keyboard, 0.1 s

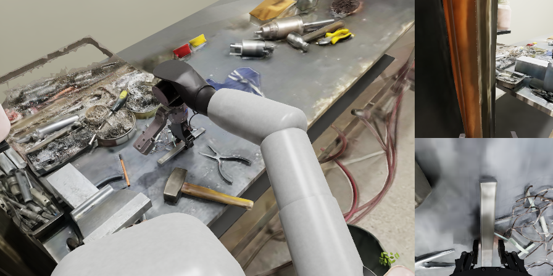R -82 777 687, 3 99 16, -73 -9 68, 30. L -529 664 67, -7 28 96, 100 -1 8, 71. Camera 795, -1 74 67, 100 1 0

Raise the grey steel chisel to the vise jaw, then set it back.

R> f1 x11
